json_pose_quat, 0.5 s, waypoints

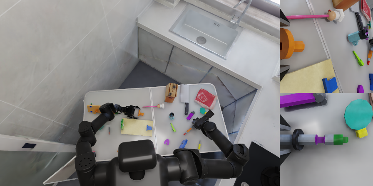R 265 -496 31, 7 -11 -99, -82 -57 1, 34. L 401 -26 27, -10 -76 -64, -94 29 -20, 68. Camera 76 -20 1373, 35 -2 -93, -8 -100 0
{"right": {"position": [0.265, -0.496, 0.031], "rotation": [0.034, 0.884, -0.463, 0.057], "gripper": 0.034}, "left": {"position": [0.401, -0.026, 0.027], "rotation": [0.279, 0.502, -0.753, 0.320], "gripper": 0.068}}

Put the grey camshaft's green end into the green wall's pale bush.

{"right": {"position": [0.265, -0.496, 0.029], "rotation": [0.035, 0.882, -0.466, 0.059], "gripper": 0.005}, "left": {"position": [0.404, -0.009, 0.044], "rotation": [0.279, 0.502, -0.753, 0.322]}}
